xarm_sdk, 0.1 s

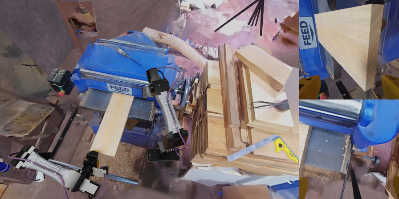R 274 -348 1072, 45 -3 -89, -1 -100 3, 93. L -35 -15 911, 81 -29 -51, -49 14 -86, 67. Camera -287 -276 1894, 54 -4 -84, -4 -100 2
right.set_servo_cartesian([273.6, -348.3, 1071.9, 178.3, -26.9, 0.2])
right.set_gripper_position(850)
left.set_servo_cartesian([-35.4, -14.6, 910.7, -120.8, -1.8, -108.5])
left.set_gripper_position(612)

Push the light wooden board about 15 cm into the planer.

left.set_servo_cartesian([-26.1, -18.9, 882.2, -121.1, -2.0, -108.5])
left.set_gripper_position(609)
